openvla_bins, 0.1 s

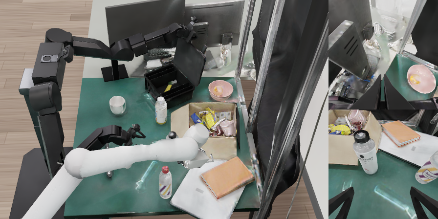R -103 171 2028, 85 34 41, 5 72 -69, 90. L 187 -423 2388, 71 11 70, 51 61 -61, 4. Camera 1769, 0 -69 -72

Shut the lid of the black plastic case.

128 128 128 128 128 128 231 122 136 132 129 129 129 16
